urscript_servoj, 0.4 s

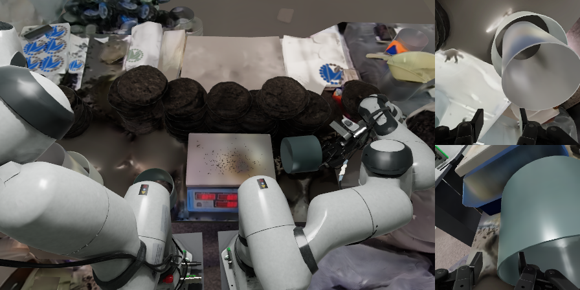R joints 98 -84 -129 -64 -33 73 -110, 341 -481 117, -36 76 -54, 86 4 -51, 50. L joints 82 16 -44 -117 41 123 77, 395 582 370, -21 31 -93, -88 -47 4, 49. Camera -109 -3 1092, 50 -5 -87, -6 -100 3
servoj([1.7021, -1.4697, -2.2496, -1.1114, -0.5818, 1.2680, -1.9168]) # right
rq_move(113) # right
servoj([1.4331, 0.2712, -0.7731, -2.0382, 0.7118, 2.1448, 1.3449]) # left
rq_move(114) # left

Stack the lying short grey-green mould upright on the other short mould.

servoj([1.7049, -1.4663, -2.2560, -1.1121, -0.5726, 1.2632, -1.9223]) # right
servoj([1.4291, 0.2749, -0.7706, -2.0353, 0.7130, 2.1436, 1.3432]) # left
rq_move(112) # left
